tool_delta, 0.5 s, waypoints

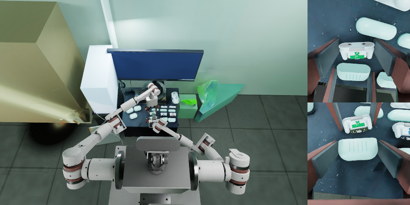R 11 1324 644, -6 76 64, 100 1 8, 61. L 4 1327 701, 4 99 -13, 97 0 25, 53. Camera 1339, 1 86 51, 100 -1 0

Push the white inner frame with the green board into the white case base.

R501501502500500500490 L497501501501500509490
